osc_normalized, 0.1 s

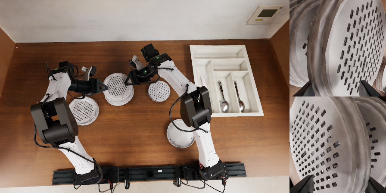R 422 93 111, -13 73 -67, 37 -59 -72, 47. L 393 221 111, 14 -74 -66, -12 -67 73, 42. Camera 35 45 931, 36 -3 -93, -3 -100 2

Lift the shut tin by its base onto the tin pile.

[0.000, 0.000, 0.000, 0.000, 0.000, 0.000, 0.01, 0.003, 0.000, 0.000, 0.000, 0.000, 0.000, 0.11]
